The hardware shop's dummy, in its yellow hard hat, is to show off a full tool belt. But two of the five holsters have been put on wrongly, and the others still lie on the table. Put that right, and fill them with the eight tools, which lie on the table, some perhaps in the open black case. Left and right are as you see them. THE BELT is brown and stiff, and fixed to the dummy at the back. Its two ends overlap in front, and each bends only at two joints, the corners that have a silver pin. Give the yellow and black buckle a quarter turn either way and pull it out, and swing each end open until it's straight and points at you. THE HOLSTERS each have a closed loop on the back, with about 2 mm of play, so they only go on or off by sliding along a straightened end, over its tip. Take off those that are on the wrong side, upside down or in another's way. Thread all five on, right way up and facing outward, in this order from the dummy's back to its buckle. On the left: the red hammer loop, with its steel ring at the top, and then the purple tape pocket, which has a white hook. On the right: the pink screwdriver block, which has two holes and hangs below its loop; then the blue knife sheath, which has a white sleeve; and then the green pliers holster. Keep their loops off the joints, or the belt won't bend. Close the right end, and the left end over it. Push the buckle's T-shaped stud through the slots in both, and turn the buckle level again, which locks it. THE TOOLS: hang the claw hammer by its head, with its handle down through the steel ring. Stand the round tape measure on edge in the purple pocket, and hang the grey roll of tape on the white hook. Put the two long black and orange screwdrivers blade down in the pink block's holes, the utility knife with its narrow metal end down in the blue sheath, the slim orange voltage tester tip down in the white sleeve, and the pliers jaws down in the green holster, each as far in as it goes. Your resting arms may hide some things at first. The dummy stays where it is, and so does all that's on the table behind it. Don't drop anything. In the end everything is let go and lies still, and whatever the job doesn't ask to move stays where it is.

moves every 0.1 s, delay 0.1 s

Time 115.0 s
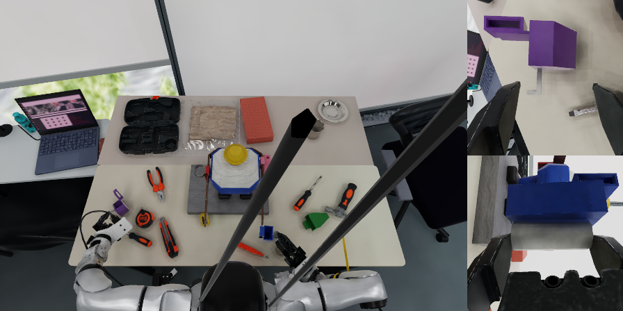C561 R538713301436501576496400497064e584672262 L400730318490561578550571451055e425672255

R500503494496502502490
R500503494496502502490
R500503494496502502490
R499502496496501502490
R500502498
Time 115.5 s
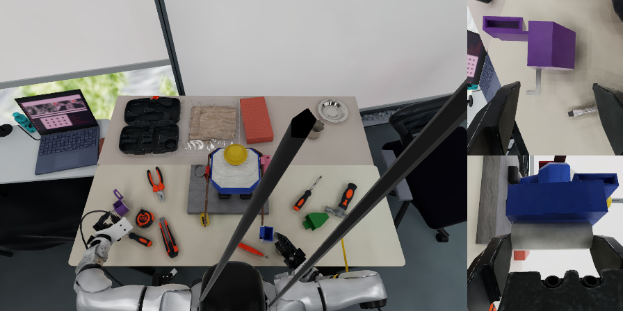C561 R538714300437501577497400499064e584672262 L400730318491561578551571451055e425672255

hold
hold
hold
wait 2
R501500504
R501500508
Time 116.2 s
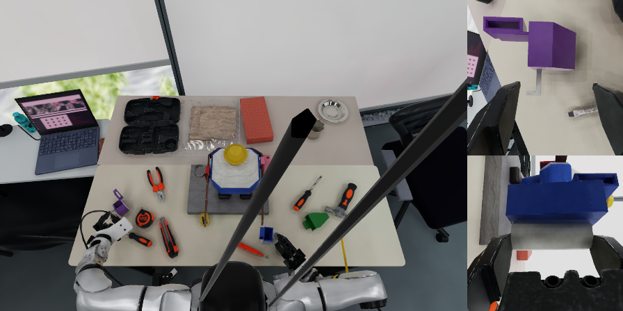C561 R538714299437502578498400501064e584672262 L400730318491561578551571451055e425672255

R502500512
R502499514
R501499514
R499499513
R499499511
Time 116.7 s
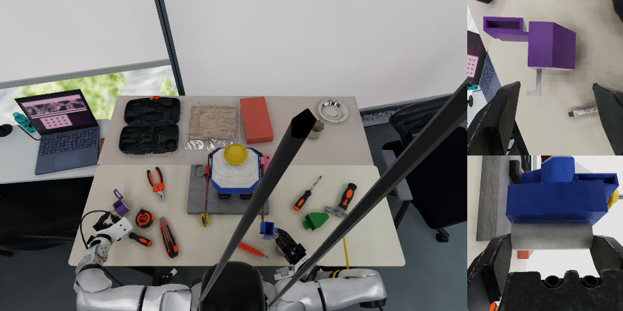C561 R538715304437503578497400502064e584672263 L400730318491561578551571451055e425672255

R499499510
R500498510
R500499511
R500499509
R499499506
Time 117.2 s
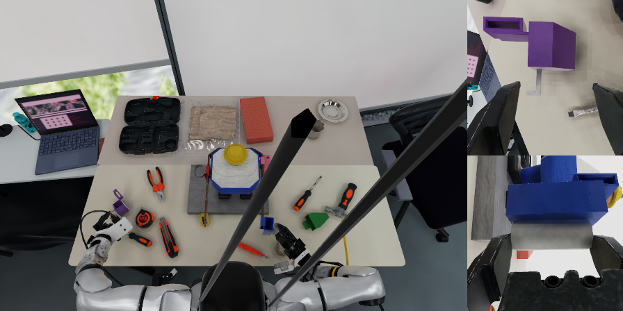C561 R539714307437503578498400502064e584672264 L400730318491561578551571451055e425672255

R499499504
R499499503
R499499503
R499499502
R499499502
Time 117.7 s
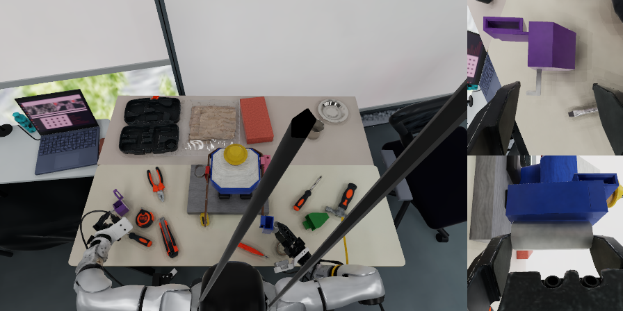C561 R538714308437503578498400502064e584672264 L400730318491561578551571451055e425672255

hold
hold
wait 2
R501499508
R502499515500498500490
R504499524500496500490
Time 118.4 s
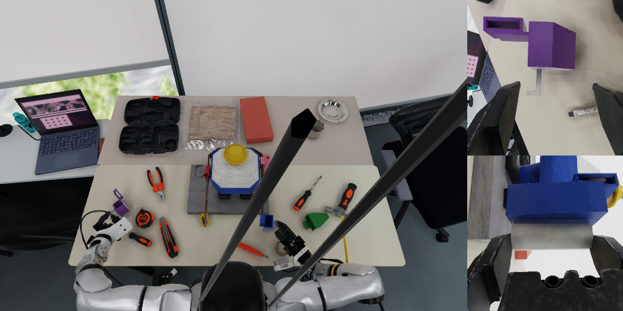C561 R538714310437502578497400501064e583672265 L400730318491561578551571451055e425672255

R505500528499495500490
R506500531499495500490
R507500532499495500490
R506499533500497500490
R505498534
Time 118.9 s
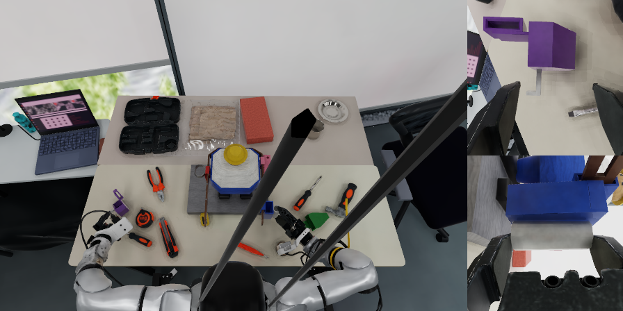C561 R539714322430503572497400501064e582673271 L400730318491561578551571451055e425672255

R505498534
R504497540
R502496536
R503496533
R502496537501504498490
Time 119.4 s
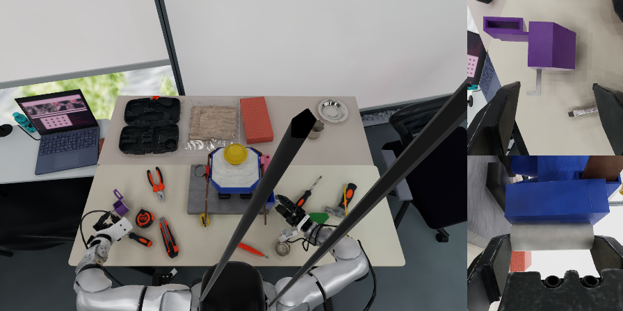C561 R540715331428502569500400502064e579676277 L400730318491561578551571451055e425672255

R501496534502505498490
R501496535502505498490
R499497535503505498490
R500500500500500500490
R500500500500500500490
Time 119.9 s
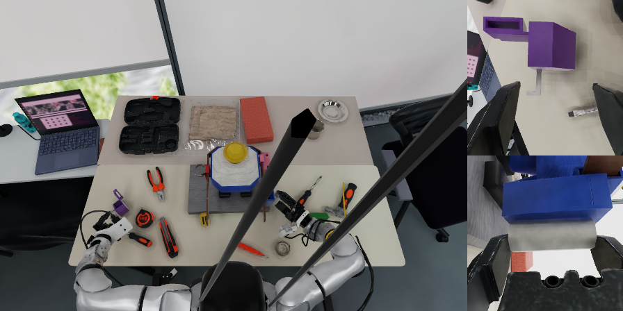C561 R539715334427501569503400504065e578677279 L400730318491561578551571451055e425672255

R504498504501501496490
R502499506502501497490
R502499502
R502500502
R502500502
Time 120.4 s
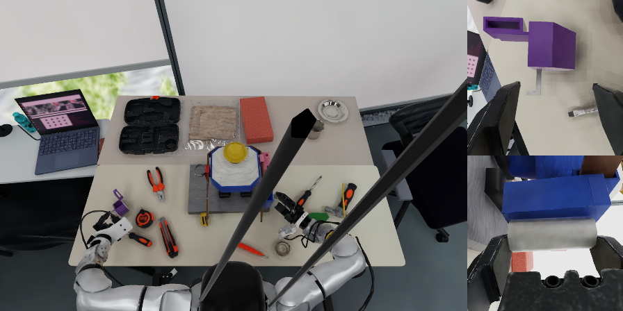C561 R539714333427501568502400504064e578677279 L400730318491561578551571451055e425672255

R503500502501500498490
R505499502502498498490
R506498502502497498490
R506497502503497498490
R505497501502498498490
R503498501
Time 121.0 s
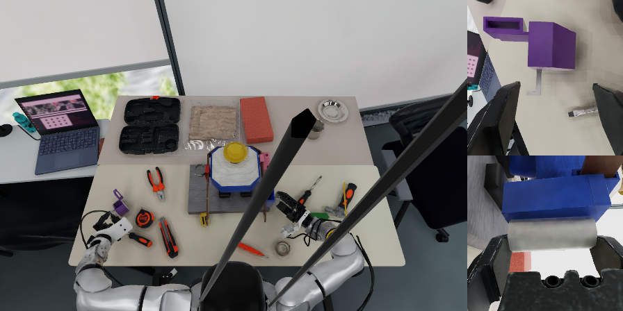C561 R540714334425501566501400502064e578677279 L400730318491561578551571451055e425672255

R503498501
R502498501
R502498501
R502498501
R502498501
R502498501
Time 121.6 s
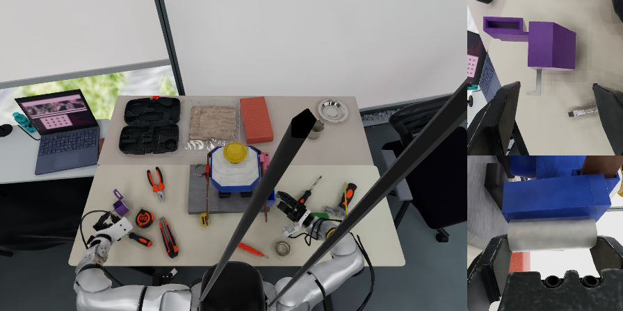C561 R540714334424501565500400501064e577677280 L400730318491561578551571451055e425672255

hold
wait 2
R500499505500500501490
R500498510500500502490
R500498513
R500497513
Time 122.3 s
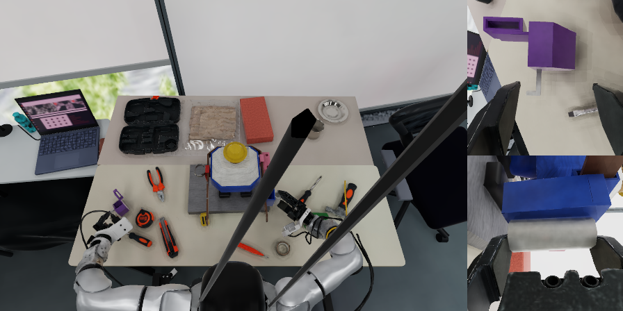C561 R540714335423501564500400502064e577678280 L400730318491561578551571451055e425672255

R500497512
R500497511
R500497512
R500497512
R500497510
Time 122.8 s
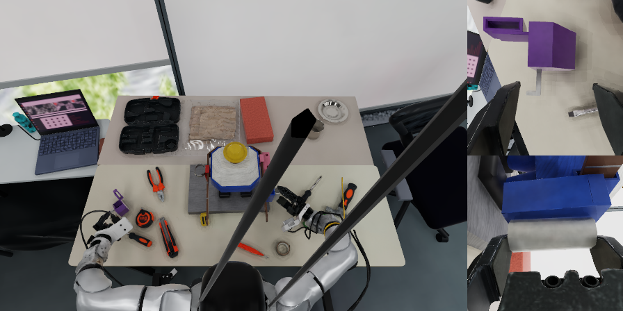C561 R540714339423501564500400502064e575679283 L400730318491561578551571451055e425672255

R500497506
R500497504
R500497503
R500497503
R500497503
R500497503
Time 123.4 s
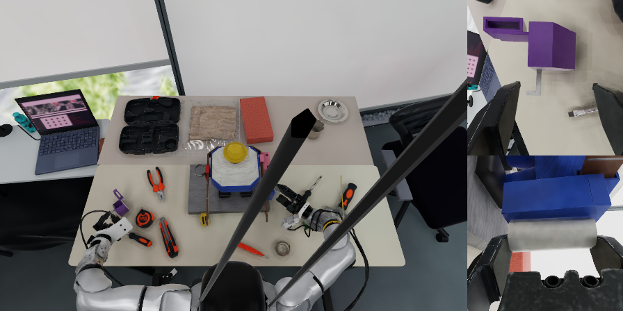C561 R540714340423501564500400502064e574680284 L400730318491561578551571451055e425672255

R500497502
R500498502
hold
hold
hold
hold
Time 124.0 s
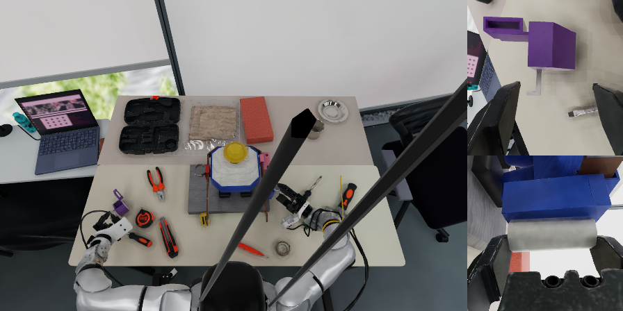C561 R540714341424501565501400502064e574680284 L400730318491561578551571451055e425672255

R500499506
R500499511
R501499514
R501499514
R501499513
R501499511
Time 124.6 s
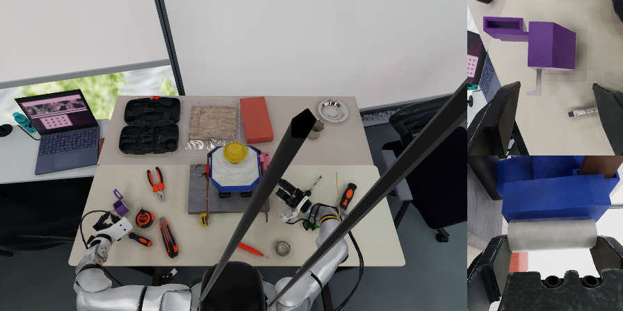C561 R540714346424501565500400501064e570683287 L400730318491561578551571451055e425672255

R501499509
R501499508
R501499507
R501499507
R501499506
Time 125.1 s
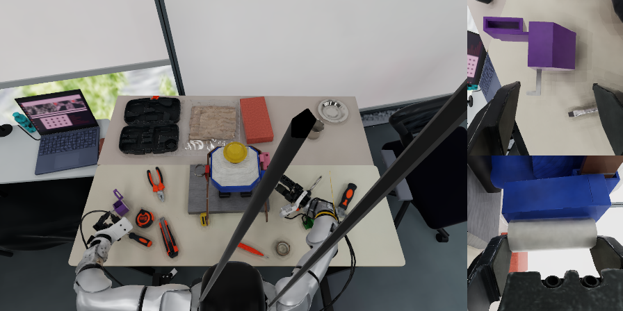C561 R540714351424500565500400501064e565687290 L400730318491561578551571451055e425672255

R502499503
R501499501
hold
hold
hold
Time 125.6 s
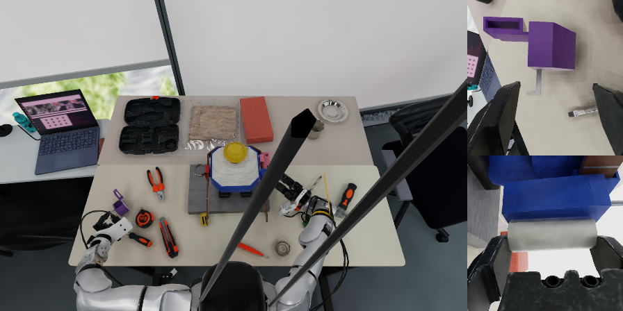C561 R540714352425501566500400501064e561691292 L400730318491561578550571451055e425673255

hold
L498508511
L498514521
L494514523
L492511516
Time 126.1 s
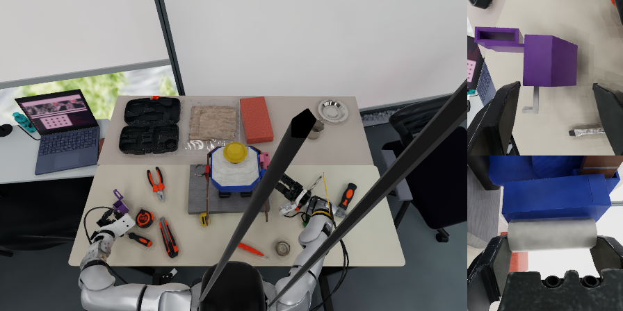C561 R540714352424501565500400501064e561691292 L401734323492561579551570451055e425677258

L493509512
L495506507
L496502503
hold
L501500502
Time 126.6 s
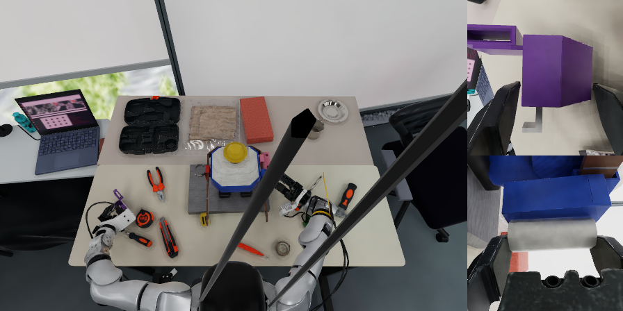C561 R540714352424501565500400501064e561691292 L398737327490562578550571450055e427683261

L503501502
L502501501501501498460
L502500501501500499460
L500499500500500499460
L500500500500500499460
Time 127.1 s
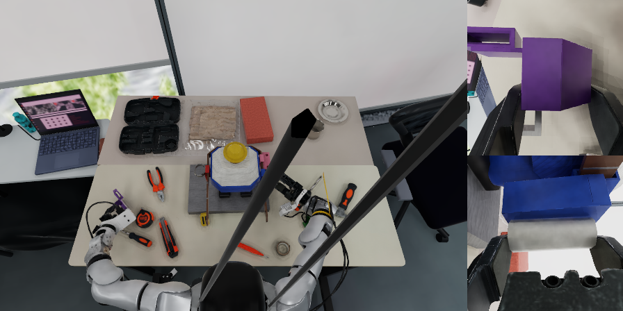C561 R540714352424501565500400501064e561691292 L399737327492561578550571450042e427684261

L499500500500499500460
L499487500
L501476500
L502481500
L504493501
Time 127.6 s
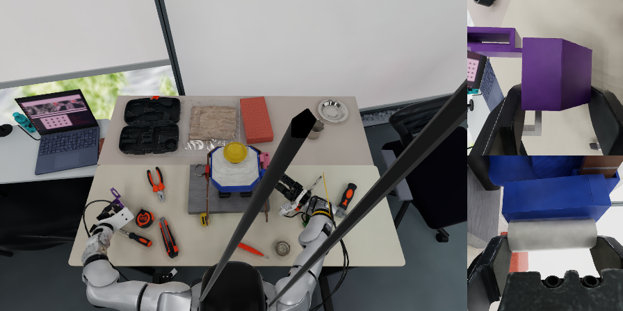C561 R540714352424501565500400502064e561691292 L398732327490562578550571450042e426680260

L503500501
hold
hold
R500500500500500500519 L510493492505503502490
R500500500500500500519 L520487483509507504490
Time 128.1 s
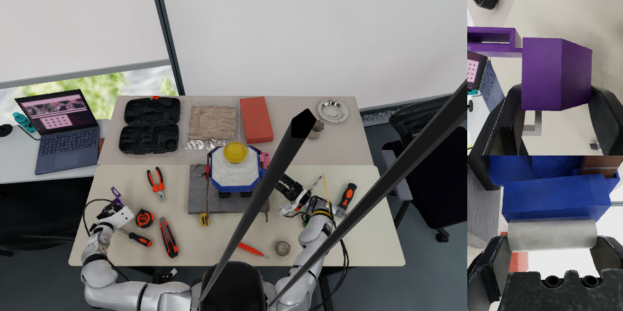C561 R540714352424500565501400501065e562690291 L399731327491561578550571451042e426677259

R500501500500500500516 L529486480510509503490
R503508486497499497500 L537488483511510502490
R508509474497499496500 L539489482511510502490
R504510466497497497500 L538489481510510503490
R503514476497494493500 L539491481509511503490
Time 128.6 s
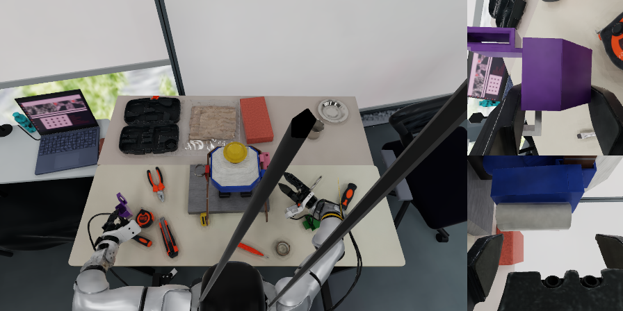C561 R545711348426500567500400500082e569684288 L410724319495547588540582458042e426667254

R514515487496494487500 L540492480509511503490
R522514495496494484500 L539493480508510503490
R524513491496494484500 L540494480508511504490
R526512486496495483500 L541496480508511505490
R526513483495496483500 L540497480507511505490
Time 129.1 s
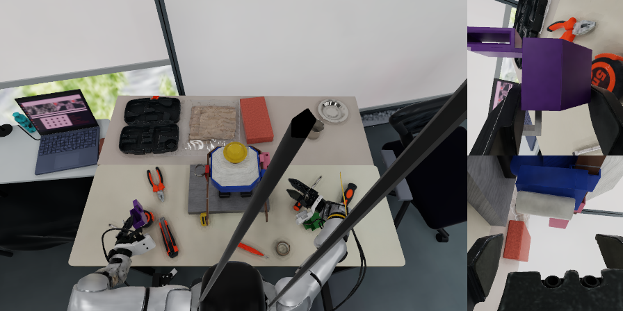C561 R552713343423512562485401499082e570683287 L425718312506533594529590467042e428661253

R523512480496495483500 L540498481507511505490
R522511477497495482500 L542498482508511505490
R520512475498495483500e516482483 L541499483508511505490
R515516476498494483500 L543500484509511504490
R514516478500494484500 L544500485509511504490
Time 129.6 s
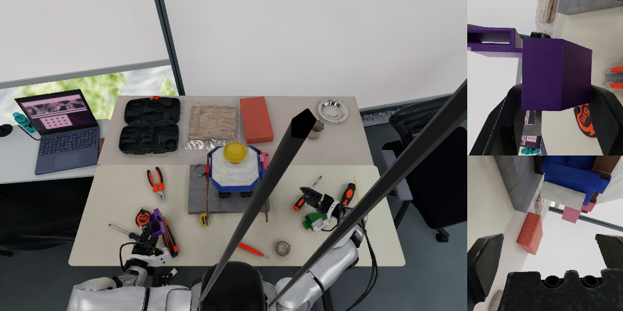C561 R563714336425529559463407499082e575677283 L442716306517522596516596475042e427661253

R514514480502494484500 L544500487509510503490
R514514482503494484500 L544499488509511504490
R514514484504494484500 L546499488510511504490
R514515486504494485500 L545499488510511504490
R514515488505495485500 L545499488509511505490
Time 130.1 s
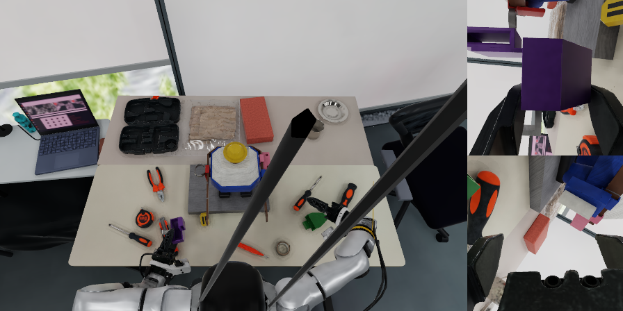C561 R570716330428540557445417488082e579673278 L460716303530510595507599488042e425672252

R515516488505496485500 L545499487509511506490
R515515488505496485500 L544498487509511505490e504537487
R516518487506496483500 L530496490506507503490e503523489
R519519486507496480500 L515494495505504501490
R519521482506497478500 L507493498503502500490
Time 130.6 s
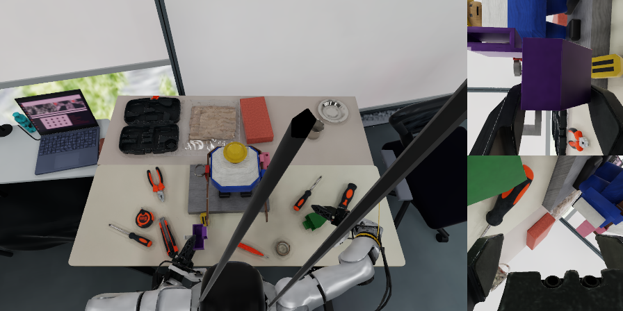C561 R577719326435546560430432476082e580672274 L475718299541504591498600497042e426685248

R516520481505497478500 L506495497501502498490
R509517484502497484500 L506496496500502497490
R506516485499496486500 L506496496500502497490
R506516484498497486500 L506497497500501497490
R506515484498497486500 L504498498
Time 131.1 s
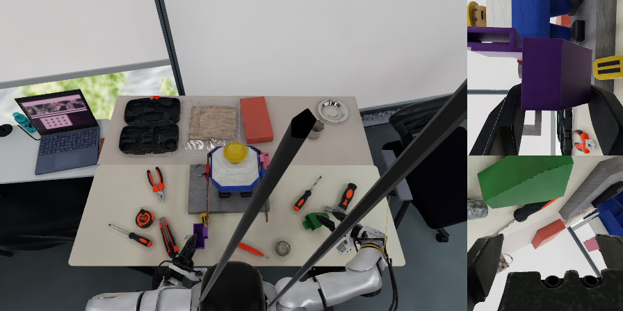C561 R583723321446556563417454469082e582670268 L476716299542502591498600499042e426685248

R503514486498497488500 L501499498
R502514488498496489500 L500500499
R502514489498496489500
R502514490498495488500
R503514490498495488500
